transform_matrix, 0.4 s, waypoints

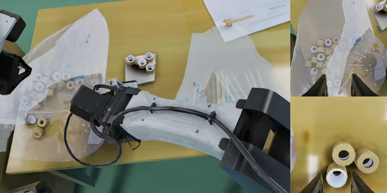R 197 75 20, 24 2 -97, 16 -99 2, 33. L 259 279 209, 45 -18 -87, -35 -94 1, 29. Camera 0 1 700, 38 6 -92, 3 -100 -5
right matrix: 0.957 0.162 0.240 0.197 0.161 -0.987 0.023 0.075 0.241 0.016 -0.970 0.020; gripper: 0.033
left matrix: 0.820 -0.352 0.451 0.259 -0.302 -0.936 -0.181 0.279 0.486 0.012 -0.874 0.209; gripper: 0.029

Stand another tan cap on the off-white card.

right matrix: 0.954 0.172 0.244 0.201 0.170 -0.985 0.026 0.075 0.245 0.017 -0.969 0.018; gripper: 0.034
left matrix: 0.820 -0.352 0.451 0.258 -0.302 -0.936 -0.181 0.279 0.486 0.012 -0.874 0.209; gripper: 0.028
